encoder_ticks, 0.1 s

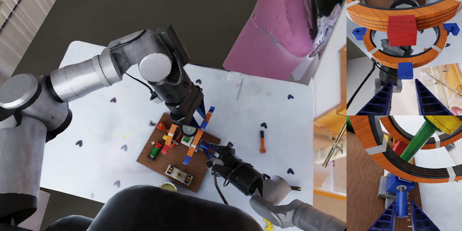R joints -40 -56 84 -88 122 19 48, 372 -90 53, 48 76 -43, 83 -23 51, 23. L joints -79 42 -54 -83 102 76 -40, 383 -40 280, -13 -48 -87, 96 -27 1, 34. Camera 140 -12 915, 36 8 -93, 23 -97 0
1598,1405,3005,1049,3437,2263,2597,23,1148,2525,1430,1098,3212,2914,1590,34

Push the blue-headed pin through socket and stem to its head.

1598,1404,3010,1053,3439,2265,2600,30,1141,2537,1439,1096,3223,2926,1591,35
